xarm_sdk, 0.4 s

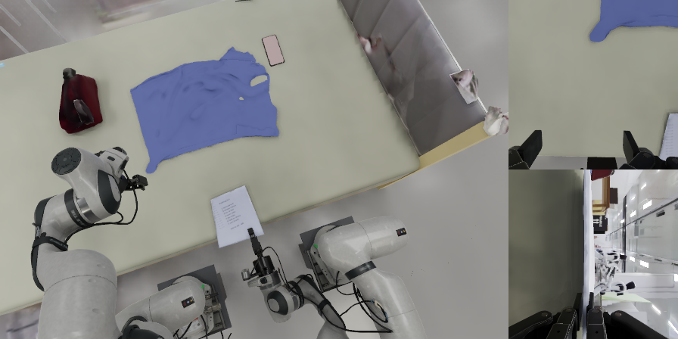R 152 -9 3, 100 4 2, -2 0 100, 10. L 391 341 254, -1 0 -100, 1 -100 0, 89. Camera 76 3 1226, 25 -9 -96, -32 -95 0
right.set_servo_cartesian([152.0, -8.9, 3.2, 88.9, -0.2, 92.0])
right.set_gripper_position(91)
left.set_servo_cartesian([391.1, 340.7, 254.2, 179.8, 0.4, 0.3])
left.set_gripper_position(850)

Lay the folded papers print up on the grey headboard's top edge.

right.set_servo_cartesian([152.1, -8.1, 2.6, 89.7, -0.2, 92.3])
right.set_gripper_position(0)
